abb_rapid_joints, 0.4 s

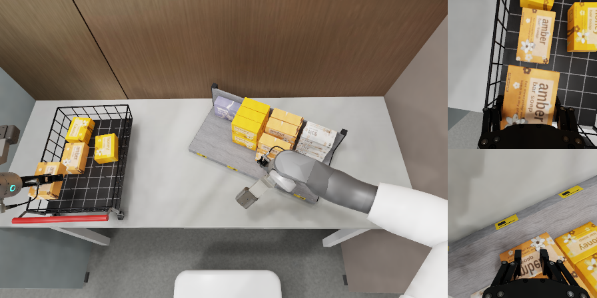R joints 91 43 -103 -105 -14 19 60, 475 -130 81, 41 9 -91, 61 72 34, 26. L joints 43 85 -50 -102 -127 66 43, 409 492 172, 41 6 -91, 15 -99 0, 64. Camera 139 -25 879, 45 3 -89, 0 -100 -3
T_ROB_R: MoveAbsJ [91.0,43.1,-103.1,-105.2,-14.1,19.2,60.4], vmax, fine, tool0;
T_ROB_R: g_MoveTo 26.1;
T_ROB_L: MoveAbsJ [42.9,84.6,-50.3,-101.7,-127.2,66.3,43.3], vmax, fine, tool0;
T_ROB_L: g_MoveTo 64.1;

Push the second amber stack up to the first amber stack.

T_ROB_R: MoveAbsJ [91.4,36.5,-112.1,-102.7,-27.3,16.0,59.9], vmax, fine, tool0;
T_ROB_L: g_MoveTo 23.2;
